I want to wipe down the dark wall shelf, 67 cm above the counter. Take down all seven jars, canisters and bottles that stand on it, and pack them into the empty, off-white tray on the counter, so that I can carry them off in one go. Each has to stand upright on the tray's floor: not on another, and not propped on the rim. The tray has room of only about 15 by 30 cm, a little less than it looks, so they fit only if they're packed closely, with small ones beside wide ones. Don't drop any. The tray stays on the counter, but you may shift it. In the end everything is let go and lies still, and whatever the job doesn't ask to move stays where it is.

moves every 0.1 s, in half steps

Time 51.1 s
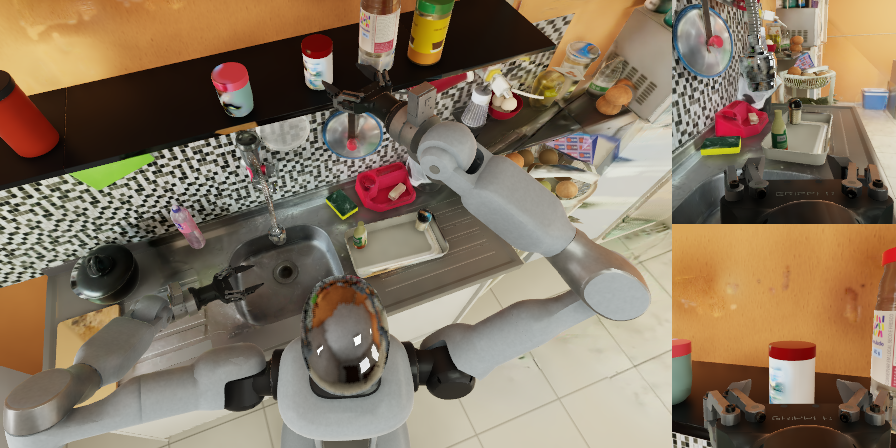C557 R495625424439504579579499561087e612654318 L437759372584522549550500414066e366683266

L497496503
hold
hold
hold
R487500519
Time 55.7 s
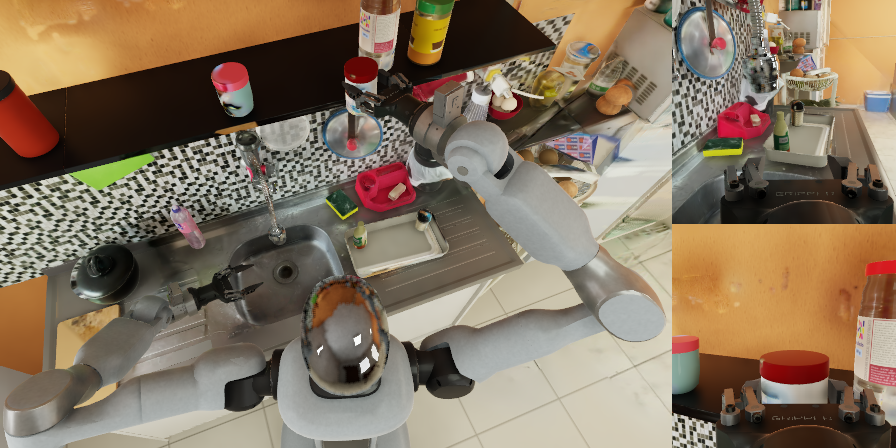C557 R505624416437508577578498563064e617658309 L436759372584521550551500414066e366683266

R538556470497498495490
R535562474e534536463
R534562478e532536463
R534564480
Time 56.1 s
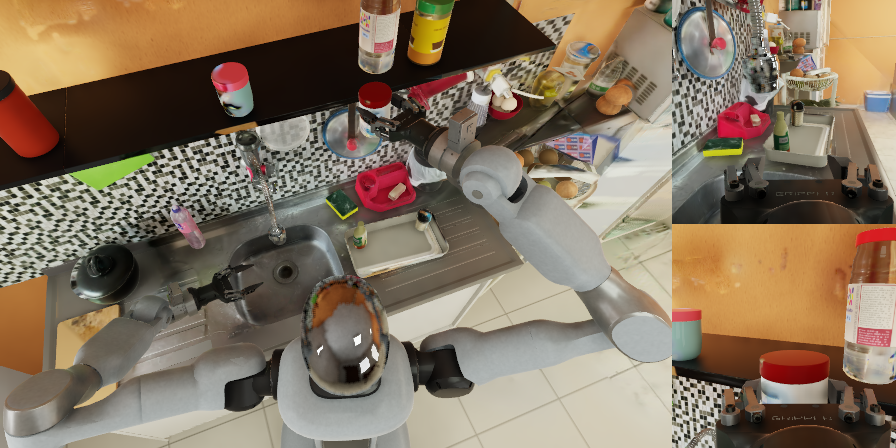C557 R512635411437510577577497564064e625666303 L436759372584521550551500414066e366683266

R531566483498498500490
R528568486
R526570488
R523572489e528554480
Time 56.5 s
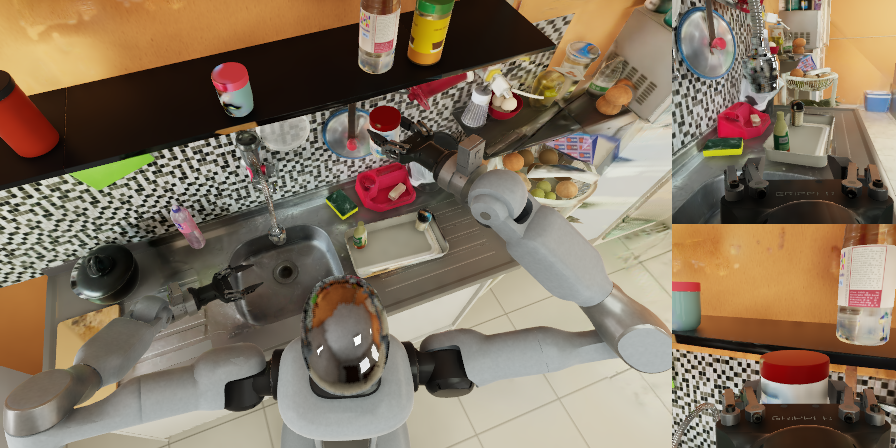C557 R518648408436511576577498564064e632678301 L436759372584521550551500414066e366683266

R522570493500500502490e525556482
R522570493501498504490
R520572495
R516574496
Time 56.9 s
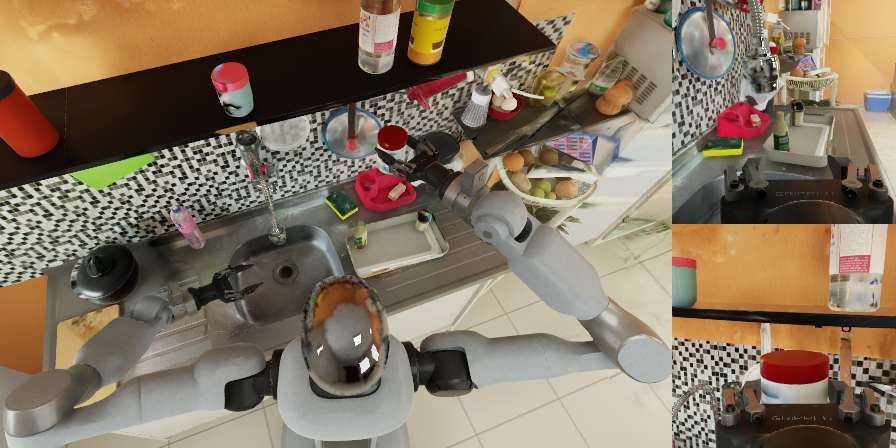C557 R522661407436509576576498565064e637691299 L436759372584521550551500414066e366683266

R513576497501498504490
R515576500
R513578499501498504490
R511576499
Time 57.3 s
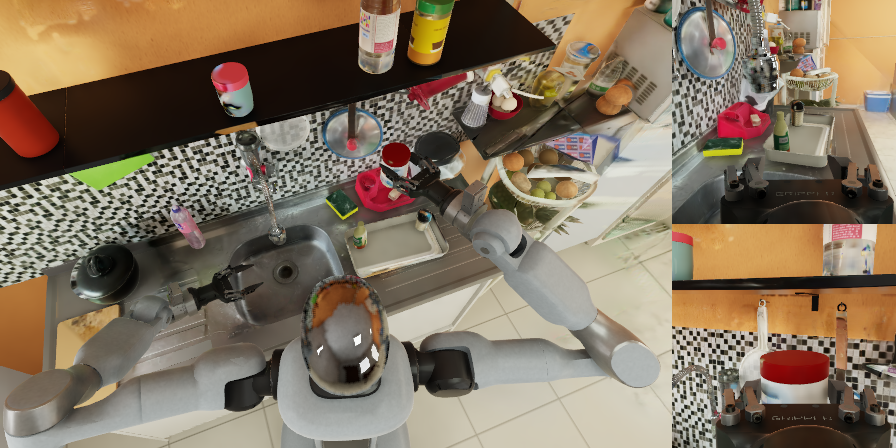C557 R526674408435505576576498565064e640707299 L436759372584521550551500414066e366683266

R509578498501498504490
R508576500501498504490
R508576500500498506490
R508576502502498507490
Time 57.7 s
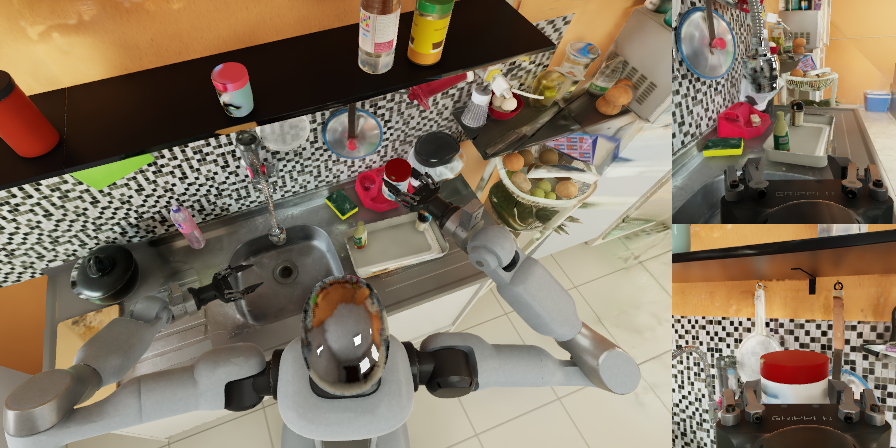C557 R529688408435502576576499565064e640725297 L436759372584521550551500414066e366683266

R506576501500498506490
R506578501501496504490
R506574501
R507576506500498506490
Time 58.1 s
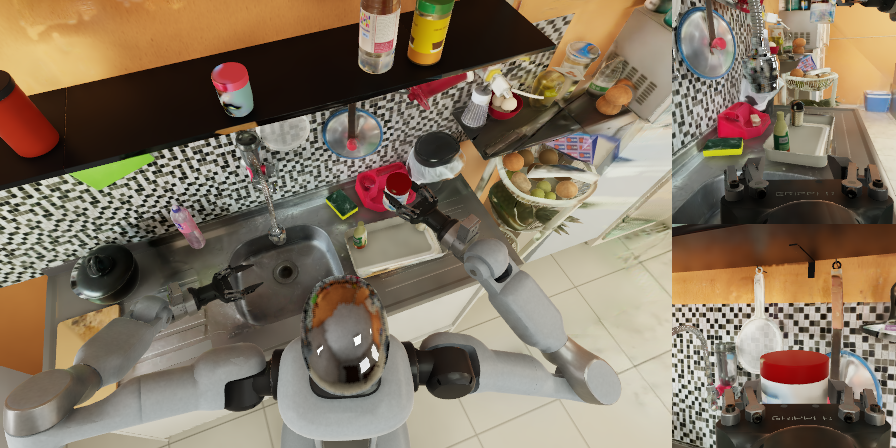C557 R531702409434498575575498566064e637739292 L436759372584521550551500414066e366683266

R505574505500498506490
R505578505499498504490
R508576508499498504490
R508576510499498504490
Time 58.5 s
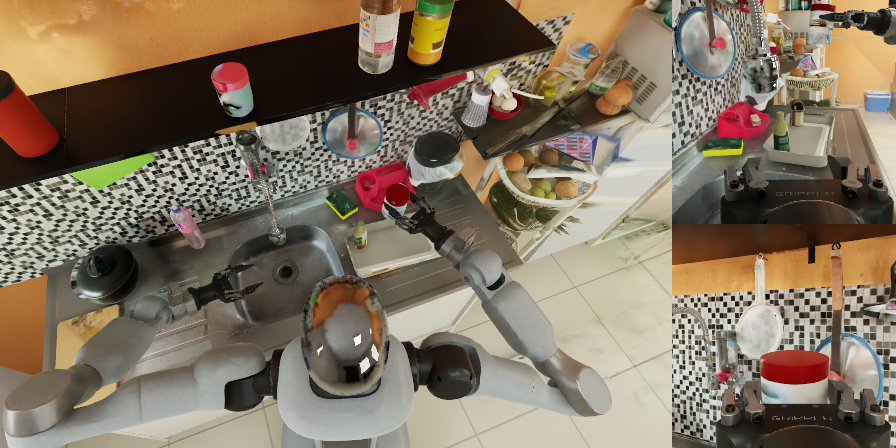C557 R532716410432495573574499568064e634746286 L436759372584521550551500414066e366683266

R507578512499498504490
R507578512500496502490
R506578516
R506576518498496501490
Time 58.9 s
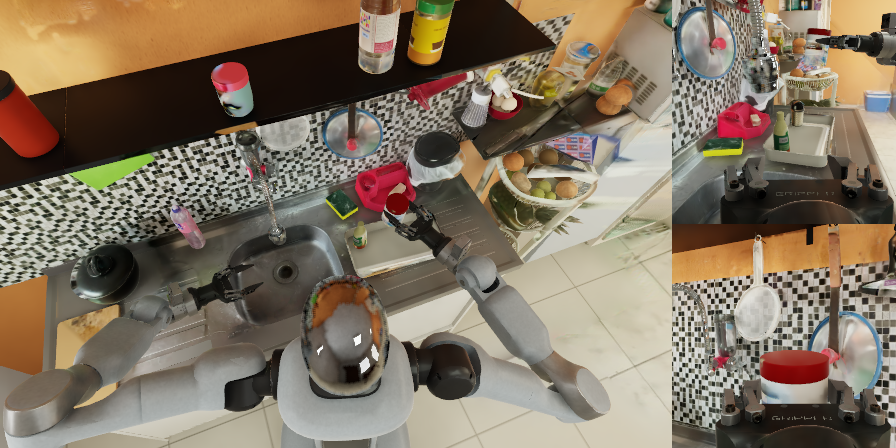C557 R533730413431494572572499570064e633747284 L436759372584521550551500414066e366683266

R500576516498494500490
R500574523498494500490
R496570524497494497490
R495568528495494497490
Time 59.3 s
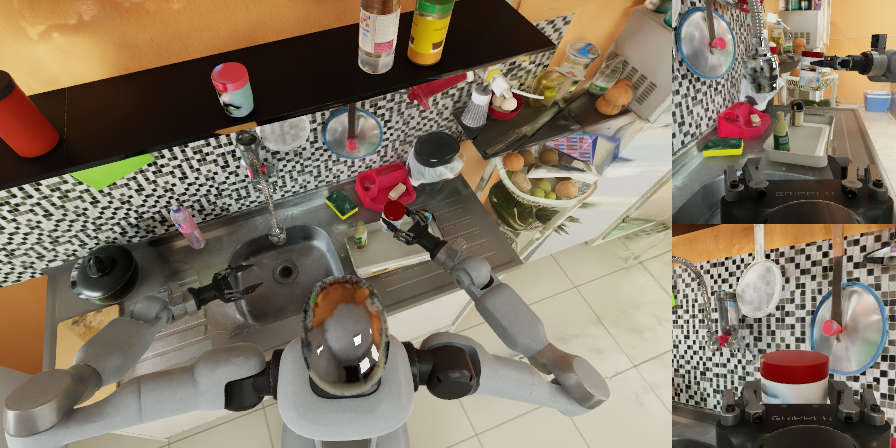C557 R532744417427496569569500573064e634747289 L436759372584521550551500414066e366683266

R493564529497494495490e488536532
R492562533497494495490e480550532
R490556533495494497490
R490544531497496497490
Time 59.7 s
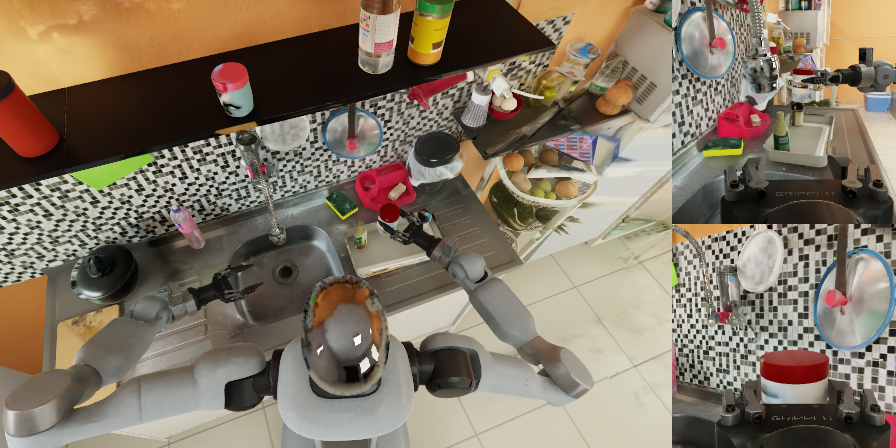C557 R531756423424500565565500576064e631754295 L436759372584521550551500414066e366683266

R492536525497496497490
R495520513
R497516512
R493518511
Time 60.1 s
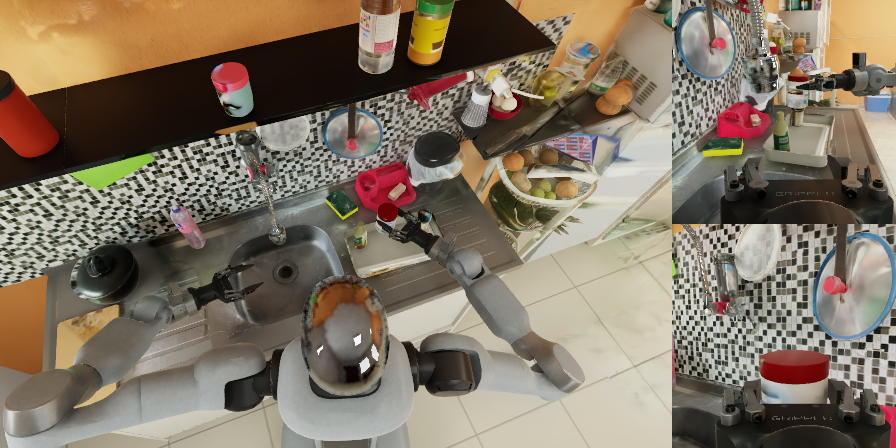C557 R530761426423502564564500577064e629758298 L436759372584521550551500414066e366683266

R493520511498498500490
R494514509
R494510509
R494510507
